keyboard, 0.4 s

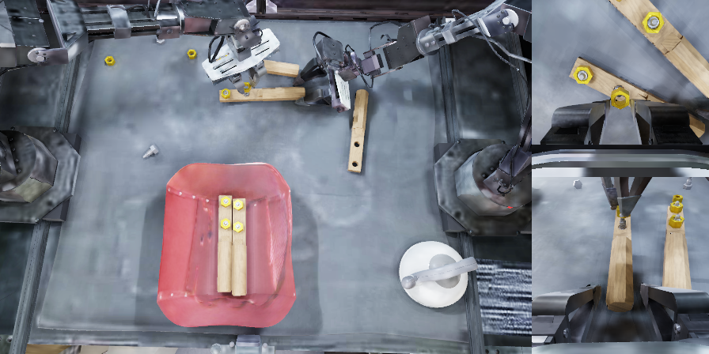R 76 809 458, -85 53 -7, -7 2 100, 40. L -37 776 450, 2 100 0, 85 -2 52, 18. Camera 831, 0 95 30, 100 0 0

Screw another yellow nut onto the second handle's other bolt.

R> x1 L> a1 f1 x18
